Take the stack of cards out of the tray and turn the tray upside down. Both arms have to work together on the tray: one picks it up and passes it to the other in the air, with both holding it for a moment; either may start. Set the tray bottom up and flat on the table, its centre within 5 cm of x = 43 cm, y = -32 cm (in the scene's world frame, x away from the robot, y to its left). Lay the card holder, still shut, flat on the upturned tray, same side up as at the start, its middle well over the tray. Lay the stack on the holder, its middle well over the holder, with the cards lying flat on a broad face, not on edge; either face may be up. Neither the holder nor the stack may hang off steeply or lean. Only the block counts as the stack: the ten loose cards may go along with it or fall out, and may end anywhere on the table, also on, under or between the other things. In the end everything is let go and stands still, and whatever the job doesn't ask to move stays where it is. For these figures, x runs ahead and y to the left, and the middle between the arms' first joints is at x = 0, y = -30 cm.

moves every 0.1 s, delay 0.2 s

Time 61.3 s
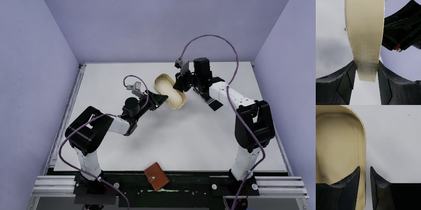C557 R516685398430550551562508578016 L505687382565500576537413468036

R522481490500500500514 L499497501
R523479489500500500510 L499497501
R531477497 L499498501510500511490
R536482507 L500498500519499521490
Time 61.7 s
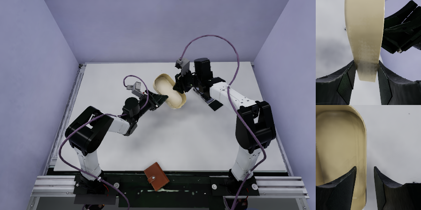C557 R517684397430550551563508577029 L505687382565500576537413468036

R541489513498497499500 L500497500527499531490
R530491511498497500500 L499495501523499526490
R524495511498503500500 L500491499531499534490
R520505508495509500500 L500488500539499542490
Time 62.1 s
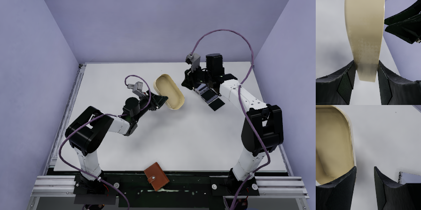C557 R529677400432549555565506576029 L504689383565502576551425458036

R521510509494516499500 L499488500548499551490
R527512512494523499500 L499488500552499557490
R531513514494527499540 L497488501554498559490
R533510515496530500540 L495489502555498561490
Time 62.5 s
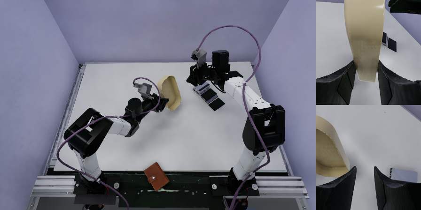C557 R534676402436549559571507571029 L505689382566501575570465438036

R534504517498531500540 L494488502555497561490
R535501517499532500519 L493488502555497561490
R535499517500532500514 L494489502555497561490
R535500516500532500500 L494491501555497561490
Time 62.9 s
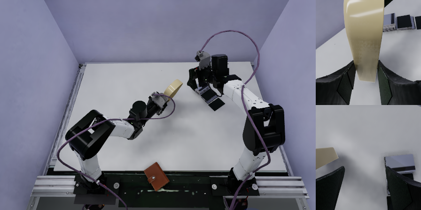C557 R541683405454555569586509550077 L505688383568501574568537437036

R534502515500531500500 L494496500555497562490
R534503514500532499500 L494501499554497563490
R534505514500532499500 L495507498539499548490
R534510514499532499500 L495512496523502532490
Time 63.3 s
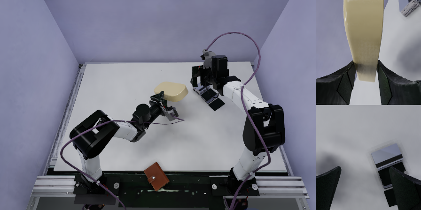C557 R549684409475557578596508525086 L505685384568500574531590471036

R533513514498532499500 L496518496509504520490
R531517514497532499500 L496524496502505514490
R531517515497532499500 L497532497497506512490
R531513515497532499500 L496541498493507512490
